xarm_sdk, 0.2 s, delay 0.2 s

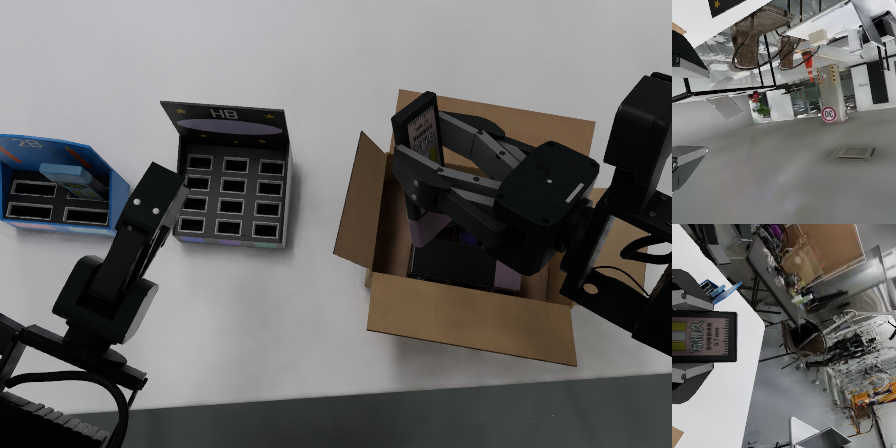R 505 -47 318, 58 76 -31, 67 -65 -35, 45. L 479 157 304, 90 -43 10, -18 -15 97, 59. Camera 326 28 803, 24 -1 -97, 0 -100 0
right.set_servo_cartesian([505.1, -46.8, 318.0, -131.7, -62.5, 0.9])
right.set_gripper_position(360)
left.set_servo_cartesian([479.0, 157.4, 303.5, 84.1, -12.4, 65.4])
left.set_gripper_position(468)

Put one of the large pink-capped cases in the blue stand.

right.set_servo_cartesian([506.7, -30.2, 349.7, -101.3, -59.9, -35.8])
right.set_gripper_position(252)
left.set_servo_cartesian([471.0, 127.5, 315.0, 75.5, -0.2, 68.3])
left.set_gripper_position(476)
